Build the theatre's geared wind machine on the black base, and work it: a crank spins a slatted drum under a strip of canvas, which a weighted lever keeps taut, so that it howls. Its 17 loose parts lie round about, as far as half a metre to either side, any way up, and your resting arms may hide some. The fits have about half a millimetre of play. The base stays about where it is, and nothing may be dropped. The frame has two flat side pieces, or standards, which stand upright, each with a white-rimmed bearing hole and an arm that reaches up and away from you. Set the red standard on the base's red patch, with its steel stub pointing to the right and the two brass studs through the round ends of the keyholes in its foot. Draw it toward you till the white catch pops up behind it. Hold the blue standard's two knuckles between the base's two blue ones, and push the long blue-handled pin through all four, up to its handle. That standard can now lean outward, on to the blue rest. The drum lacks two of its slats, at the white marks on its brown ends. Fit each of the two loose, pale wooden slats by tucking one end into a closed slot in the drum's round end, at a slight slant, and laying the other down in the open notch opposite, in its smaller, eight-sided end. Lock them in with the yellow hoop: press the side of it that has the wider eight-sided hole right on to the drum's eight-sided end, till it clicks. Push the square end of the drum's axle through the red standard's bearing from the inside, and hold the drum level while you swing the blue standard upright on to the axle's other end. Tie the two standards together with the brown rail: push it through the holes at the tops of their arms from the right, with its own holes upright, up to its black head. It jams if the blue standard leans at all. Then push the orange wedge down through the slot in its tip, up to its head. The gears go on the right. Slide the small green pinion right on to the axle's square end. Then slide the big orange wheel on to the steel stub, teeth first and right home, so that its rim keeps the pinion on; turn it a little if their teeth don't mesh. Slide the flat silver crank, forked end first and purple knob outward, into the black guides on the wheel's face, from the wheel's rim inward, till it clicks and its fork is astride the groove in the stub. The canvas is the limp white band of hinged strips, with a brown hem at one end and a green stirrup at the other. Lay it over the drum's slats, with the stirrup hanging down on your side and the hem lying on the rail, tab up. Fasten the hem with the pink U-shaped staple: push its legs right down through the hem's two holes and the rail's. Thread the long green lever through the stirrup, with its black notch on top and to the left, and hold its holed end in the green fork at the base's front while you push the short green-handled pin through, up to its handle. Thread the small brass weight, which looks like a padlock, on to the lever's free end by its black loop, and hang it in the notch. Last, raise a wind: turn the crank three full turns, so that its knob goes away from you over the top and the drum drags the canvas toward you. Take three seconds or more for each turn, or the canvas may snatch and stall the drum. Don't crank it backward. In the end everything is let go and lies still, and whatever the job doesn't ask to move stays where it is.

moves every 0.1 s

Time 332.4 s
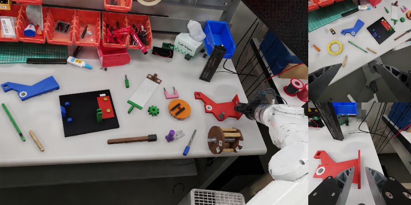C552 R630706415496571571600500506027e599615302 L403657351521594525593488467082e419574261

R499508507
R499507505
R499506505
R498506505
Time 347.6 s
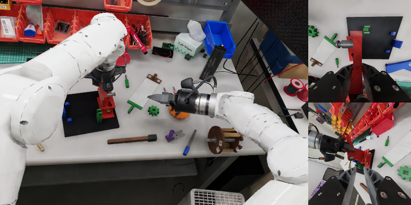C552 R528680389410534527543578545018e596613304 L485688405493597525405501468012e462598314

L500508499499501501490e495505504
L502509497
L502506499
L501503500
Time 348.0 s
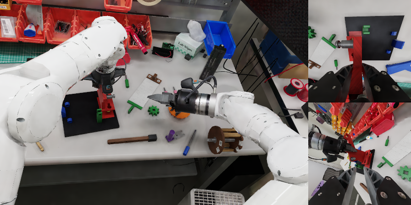C552 R528680389410534527543578545018e596613304 L485691405492597524405500469012e461600315

hold
hold
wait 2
L500503499
L499505499501499501490
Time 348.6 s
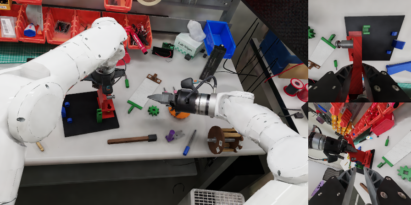C552 R528680389410534527543578545018e596613304 L485692405492597524405500468012e461600315

L499506498
L498506498
L499503499
hold
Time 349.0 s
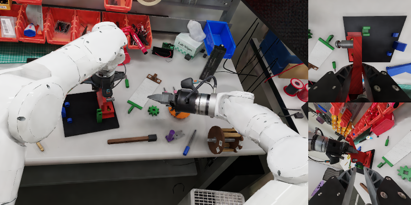C552 R528680389410534527543578545018e596613304 L485694404491597525405500468012e461600315

hold
hold
L499500501
L498501501501500500490
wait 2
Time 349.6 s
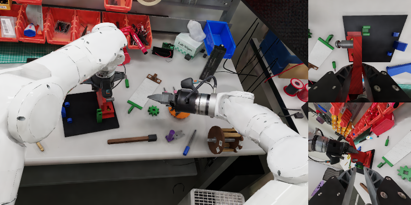C552 R528680389410534527543578545018e596613304 L485694404491596525405500468012e461599315

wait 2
L499501500
L500503500
L500503500
L500503500
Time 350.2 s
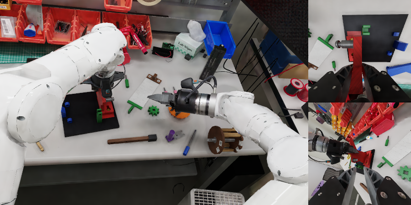C552 R528680389410534527543578545018e596613304 L484694405491596526405500468012e461599315

L500504500
L500505500
L500500500
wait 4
L500499500
L500497500
L501495500
L501494500
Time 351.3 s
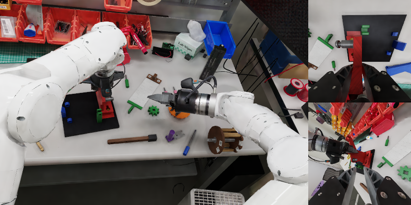C552 R528680389410534527543578545018e596613304 L484693404491596525405500468012e461599315

L501495501
L501498500
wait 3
L502501500
L502503500
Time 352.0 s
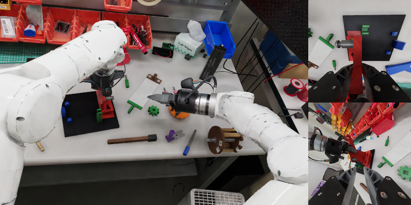C552 R528680389410534527543578545018e596613304 L484693405491596526405500468012e461599314

L502503500
L501502500
L501501500
hold
L501502500
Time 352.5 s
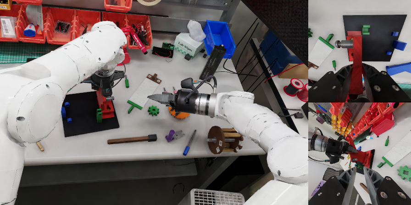C552 R528680389410534527543578545018e596613304 L485693405492596526405500468012e461599315

L501504499
L500504499
L500504499
L500503500
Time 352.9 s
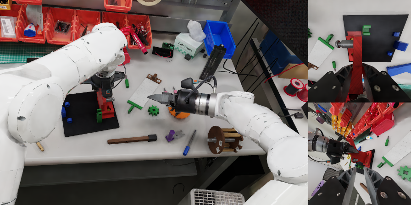C552 R528680389410534527543578545018e596613304 L485694405492596526405500468012e461599315

L500503500
L500504500
L500505500
L500500500
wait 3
L500499500
L500497500
L500495500
L500494500
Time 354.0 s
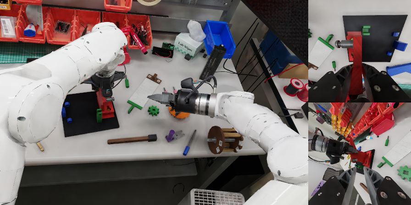C552 R528680389410534527543578545018e596613304 L485694404491596525405500468012e461599315

L500495501
L500497501
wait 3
L500500499
L500501499
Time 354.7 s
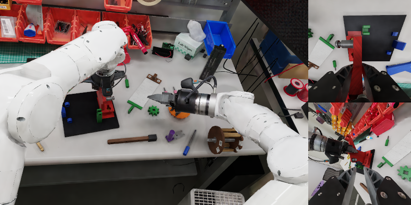C552 R528680389410534527543578545018e596613304 L485693404491596526405500468012e461599314

hold
hold
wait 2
L499502500
L499504500
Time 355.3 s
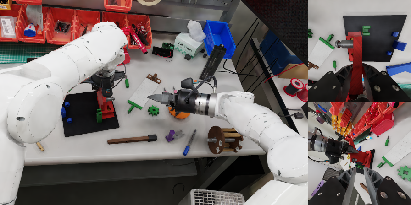C552 R528680389410534527543578545018e596613304 L485693404492596526405500468012e461599314

L499503500
hold
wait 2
L499502500
L499503500
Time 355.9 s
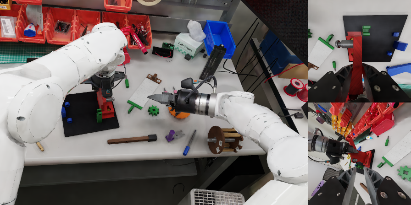C552 R528680389410534527543578545018e596613304 L485694404492596526405500468012e461599315

L499503500
L499503499
L500503499
L500503500
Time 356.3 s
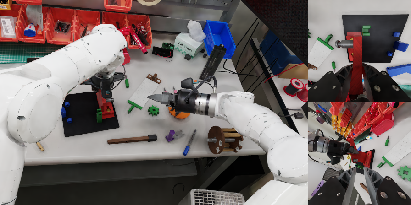C552 R528680389410534527543578545018e596613304 L485695404492596526405500468012e461599315

L500503500
L500504499
L500504499
L500504499
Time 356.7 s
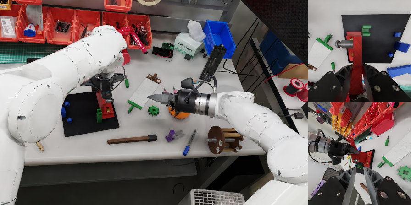C552 R528680389410534527543578545018e596613304 L485696404492596526405500468012e461600315

L500504500
L500504500
L500502500
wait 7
L501503499
L503503499
L503503498
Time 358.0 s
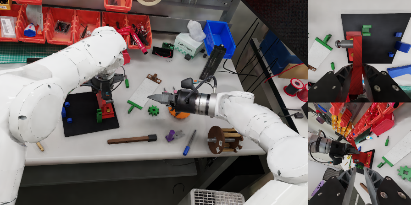C552 R528680389410534527543578545018e596613304 L485697404491596526405500468012e461600315

L503503498
L503503497499500500490
L503503496
L503503496498500499490
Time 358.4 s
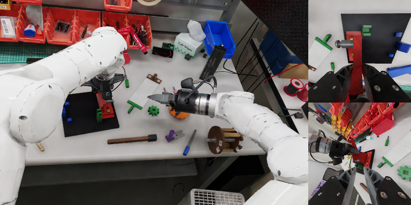C552 R528680389410534527543578545018e596613304 L485697404491596526405500467012e461600315

L503503495
L503503495
L503503494
L503503493
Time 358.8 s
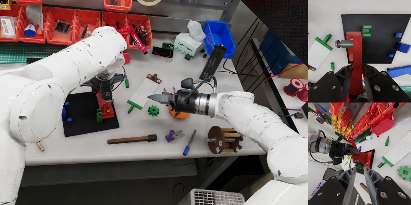C552 R528680389410534527543578545018e596613304 L485697404491596526405500467012e461600315

L503503493e495501502
L503503493e495501502
L503503493
L503503493
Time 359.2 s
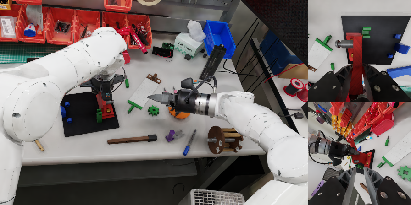C552 R528680389410534527543578545018e596613304 L485697403491596526406500467012e460599315

L503503493
L504503493
L504503492
L500500500500500500490
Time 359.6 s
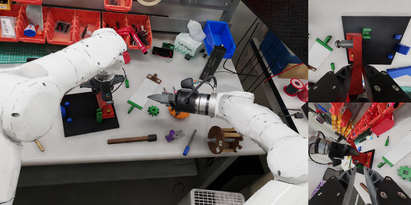C552 R528680389410534527543578545018e596613304 L485697403491596526406501467012e460599315

hold
hold
hold
hold
L500500499500500500514
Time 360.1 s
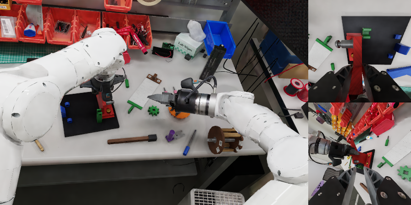C552 R528680389410534527543578545018e596613304 L485697403491596526406500467013e460599315

L500500499500500500507
L500500499500500500505
hold
hold
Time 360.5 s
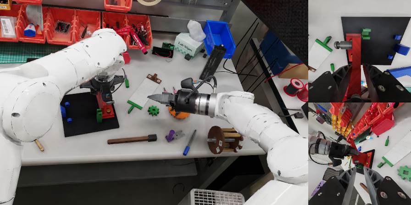C552 R528680389410534527543578545018e596613304 L485697403491596526406500467019e460599315

hold
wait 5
L500500500500500500481
L500500500500500500481
L500500500500500500489
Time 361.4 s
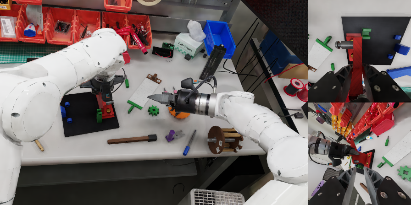C552 R528680389410534527543578545018e596613304 L485697403491596526406501467012e460599315

L500500500500500500489
L500500500500500500489
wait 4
L501501500
L502502500
L502501499
L502501498499500500490
L502501498
L502502497
L502502496498500499490
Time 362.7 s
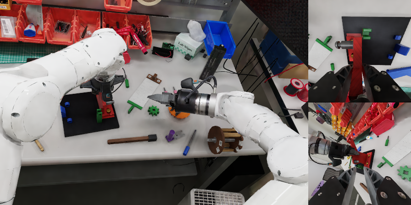C552 R528680389410534527543578545018e596613304 L485697403491596526406501466012e460599315

L502502496
L503501495
L503501494
L503502494
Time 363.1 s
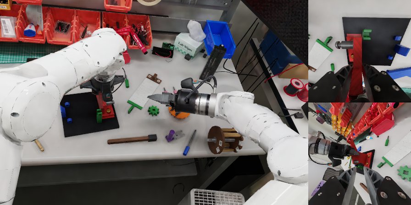C552 R528680389410534527543578545018e596613304 L485697402492596525406501466012e459599315

L503502494
L503502493
L504502493
L500500500500500500490
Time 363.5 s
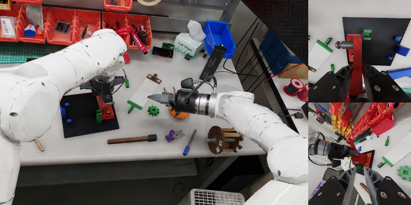C552 R528680389410534527543578545018e596613304 L485697401492596525406501466012e459598314

L500500500
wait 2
L500500499500500500514
L500500499500500500507
hold
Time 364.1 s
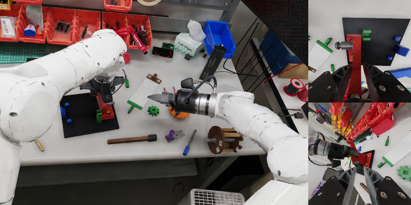C552 R528680389410534527543578545018e596613304 L485697401491596525406501466020e459598314

hold
hold
hold
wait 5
L500500500500500500481
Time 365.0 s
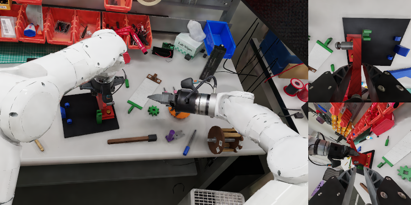C552 R528680389410534527543578545018e596613304 L485697401492596525406501466016e459598314

L500500500500500500481
L500500500500500500489
L500500500500500500489
L500500500500500500489
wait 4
L501501500
L503503500
L502502499499500500490
L502502498
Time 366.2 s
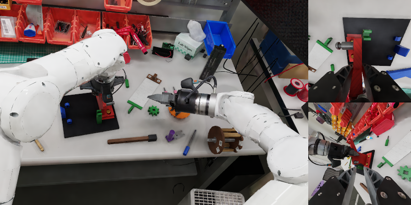C552 R528680389410534527543578545018e596613304 L485697401491596525406501466012e459598314

L502502498
L502502497
L502502497498501499490
L502502496
L503502495
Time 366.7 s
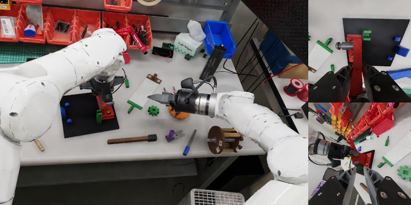C552 R528680389410534527543578545018e596613304 L485697401492597524406501466012e459598314

L503502495
L503502494
L504502493
L500500500500500500490
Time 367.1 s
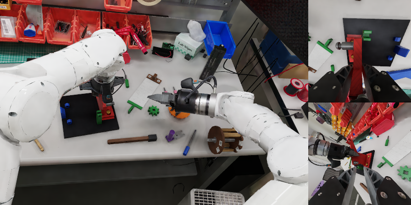C552 R528680389410534527543578545018e596613304 L485697401492597524406501466012e459598314

L500500500
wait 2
L500500500500500500514
L500500500500500500507
L500500500500500500505
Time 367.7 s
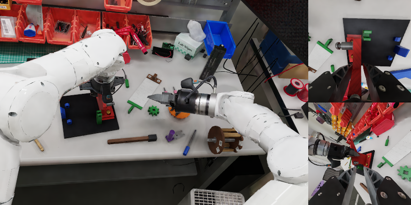C552 R528680389410534527543578545018e596613304 L485697401492597524406501466020e459598314

hold
hold
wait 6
L500500500500500500481
L501500500500500500481
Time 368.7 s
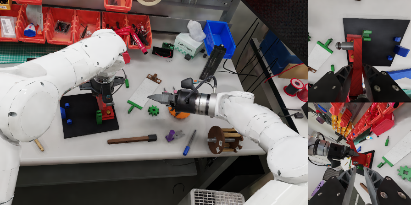C552 R528680389410534527543578545018e596613304 L485697401492597524406501466012e459598314

L501500499500500500489
L500500500500500500489
L500500500500500500489
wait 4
L501501499
L501501499
L501501498499500500490
L501501498
L501501497
L502501497498501499490
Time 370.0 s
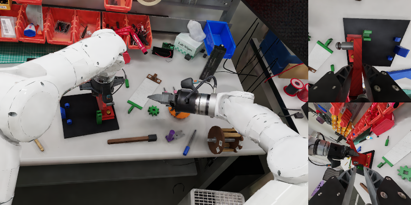C552 R528680389410534527543578545018e596613304 L485697400492597524406501466012e459598314

L502501496
L502501495
L502501494
L503501494
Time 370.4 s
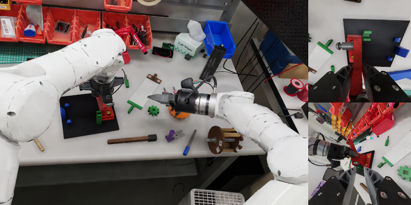C552 R528680389410534527543578545018e596613304 L485697400493597523406501466012e459598314

L503501494
L503501494
L503501494
L503501494
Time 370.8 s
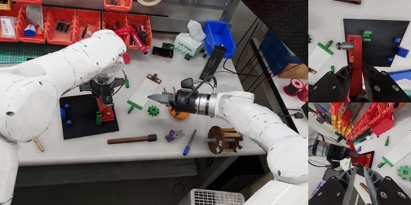C552 R528680389410534527543578545018e596613304 L486697399492597523406501466012e459597314

L503501495
L500500500500500500490
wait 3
L500500500500500500514
L500500500500500500507
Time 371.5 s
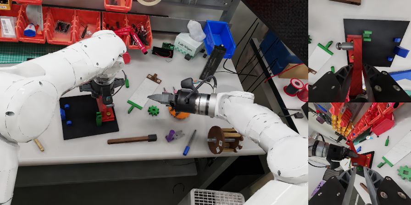C552 R528680389410534527543578545018e596613304 L486697399492597523406501466017e459597313

hold
hold
hold
hold
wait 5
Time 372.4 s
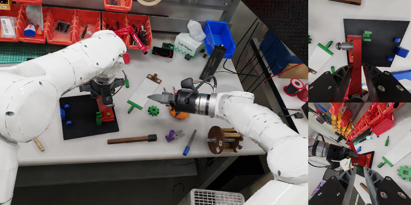C552 R528680389410534527543578545018e596613304 L486697399492597523406501466019e459597313

L500500500500500500481
L500500500500500500481
L500500500500500500489
L500500500500500500489
L500500500500500500489
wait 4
L501501499
L502502499
L502502498
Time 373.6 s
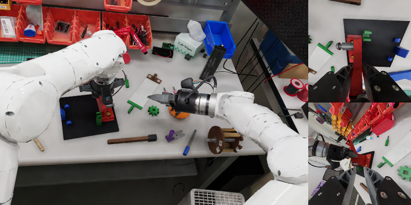C552 R528680389410534527543578545018e596613304 L486697399492597523406501466012e459597313

L502501498499500500490
L502501497
L502502496498500499490
L502502496
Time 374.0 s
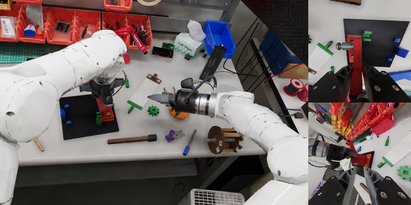C552 R528680389410534527543578545018e596613304 L486697399492597523406501466012e459597313

L502501495
L503501494
L503502493
L500500500500500500490
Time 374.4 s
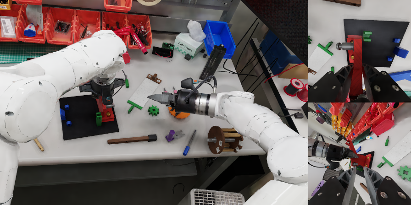C552 R528680389410534527543578545018e596613304 L486697398492597523406501466012e459597313

L500500500
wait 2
L500500499500500500514
L500500499500500500507
L500500500500500500505
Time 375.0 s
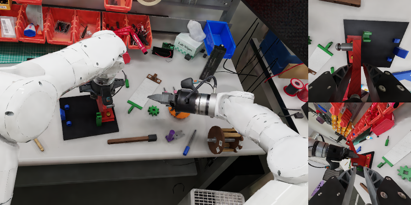C552 R528680389410534527543578545018e596613304 L486697398492597523406501466020e459597313

hold
hold
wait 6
L500500500500500500481
L500500500500500500481
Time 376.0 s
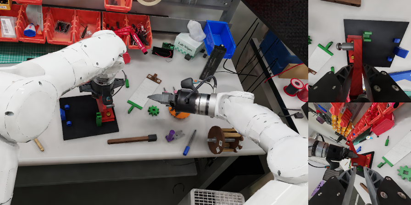C552 R528680389410534527543578545018e596613304 L486697398492597523406501466012e459597313

L500500500500500500489
L500500500500500500489
L500500500500500500489
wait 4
L501502500
L503503499
L502503499499500500490
L502502498
L502502497
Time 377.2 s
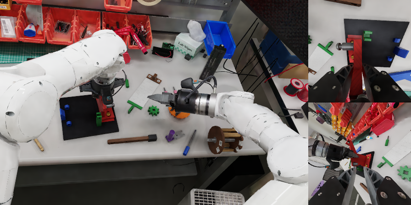C552 R528680389410534527543578545018e596613304 L486697398492597523406501465012e459597313

L502502496498500499490
L502502495
L502502494
L502502494
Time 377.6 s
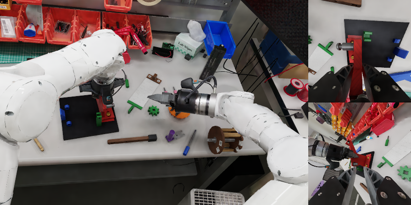C552 R528680389410534527543578545018e596613304 L486697398493597522406501465012e459597314

L503503493
L500500500500500500490
hold
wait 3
L500500499500500500514
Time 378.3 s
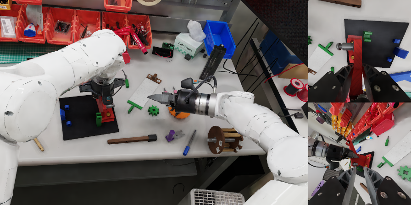C552 R528680389410534527543578545018e596613304 L486697398493597522406501465013e459597313

L500500499500500500507
L500500499500500500505
hold
hold
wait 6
